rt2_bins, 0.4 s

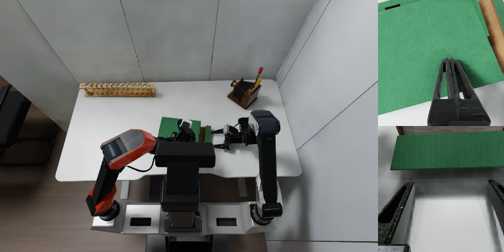R 339 -139 15, 8 94 -34, 100 -9 -2, 70. L 321 -8 86, 68 -25 -69, -36 -93 -2, 0. Camera -114 -35 986, 48 2 -88, 2 -100 -1

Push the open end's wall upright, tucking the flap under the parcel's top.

0 128 128 128 128 128 128 66 144 145 109 131 137 132 255
